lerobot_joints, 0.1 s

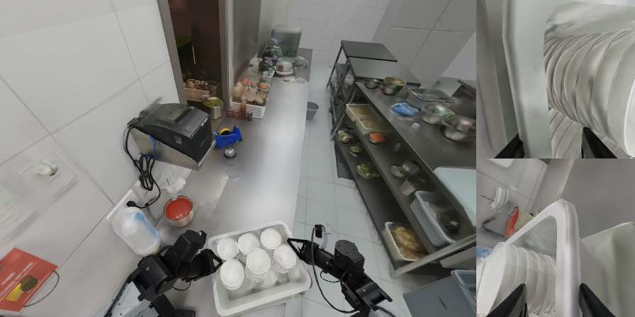R joints 24 46 24 -1 -25 47, 239 -125 190, 59 72 -36, 24 -58 -78, 36. L joints -36 45 46 -56 15 -59, 147 150 184, 31 -53 -79, 21 -77 60, 36. Camera -41 70 892, 70 4 -71, 7 -100 2
{"right_j1.pos": 24.5, "right_j2.pos": 45.6, "right_j3.pos": 23.9, "right_j4.pos": -1.4, "right_j5.pos": -24.5, "right_j6.pos": 46.6, "right_grip.pos": 37, "left_j1.pos": -36.1, "left_j2.pos": 44.5, "left_j3.pos": 46.0, "left_j4.pos": -55.9, "left_j5.pos": 14.5, "left_j6.pos": -59.0, "left_grip.pos": 37}

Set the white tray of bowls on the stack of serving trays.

{"right_j1.pos": 24.3, "right_j2.pos": 46.8, "right_j3.pos": 23.9, "right_j4.pos": -6.2, "right_j5.pos": -23.0, "right_j6.pos": 45.0, "right_grip.pos": 36, "left_j1.pos": -35.5, "left_j2.pos": 46.6, "left_j3.pos": 46.2, "left_j4.pos": -57.4, "left_j5.pos": 10.3, "left_j6.pos": -57.4, "left_grip.pos": 37}
